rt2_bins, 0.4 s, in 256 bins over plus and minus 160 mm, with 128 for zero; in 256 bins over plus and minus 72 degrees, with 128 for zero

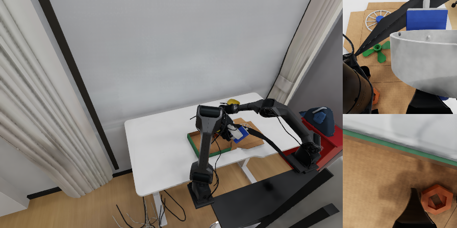R 357 24 18, 2 2 -100, 32 -95 -1, 50. L 239 10 143, 1 -75 -66, -100 -3 2, 34. Camera -323 530 961, 70 -20 -69, -28 -96 -1

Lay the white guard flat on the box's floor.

0 128 113 190 139 133 118 127 128 128 128 128 128 128 204
